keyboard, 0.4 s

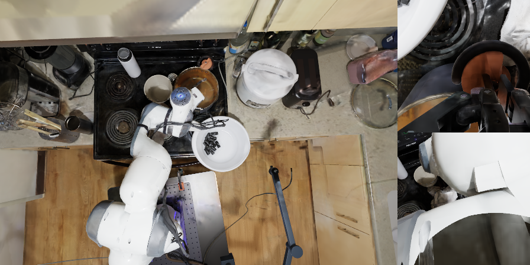R -58 1098 232, 0 100 4, -99 0 10, 13. Camera 1250, 0 99 12, 100 0 0

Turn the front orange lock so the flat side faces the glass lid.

> e36 j1 x13
